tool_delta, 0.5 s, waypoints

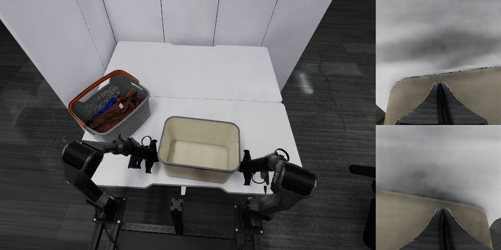R 253 936 384, -46 87 21, -11 18 -98, 0. L -126 939 431, 49 87 9, 12 -16 98, 0. Camera 987, 1 82 57, 100 -1 0

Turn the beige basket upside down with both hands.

R497502503499499503500 L497500502500500501500
